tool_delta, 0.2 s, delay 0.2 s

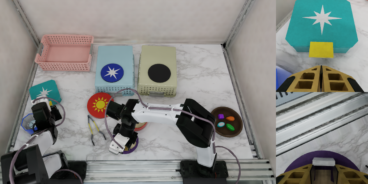R -60 903 258, -24 89 -40, -91 -7 40, 25. L -417 905 439, -36 57 74, 90 0 44, 0. Camera 969, 1 86 51, 100 -1 0

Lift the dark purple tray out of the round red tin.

R513499508499501493475
